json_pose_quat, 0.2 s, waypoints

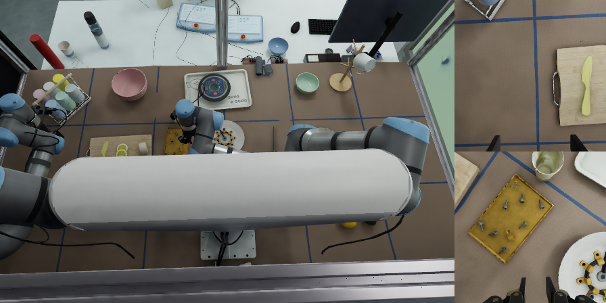R 418 157 158, 0 -1 -100, 57 -82 1, 30. L 390 809 215, -13 2 -99, -4 -100 -2, 88. Camera -165 23 1438, 37 -2 -93, -4 -100 1
{"right": {"position": [0.418, 0.157, 0.158], "rotation": [0.003, 0.954, 0.301, -0.001], "gripper": 0.030}, "left": {"position": [0.390, 0.809, 0.215], "rotation": [0.009, -0.998, 0.022, 0.063], "gripper": 0.088}}

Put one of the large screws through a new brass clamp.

{"right": {"position": [0.422, 0.115, 0.138], "rotation": [0.003, 0.962, 0.272, -0.001]}}
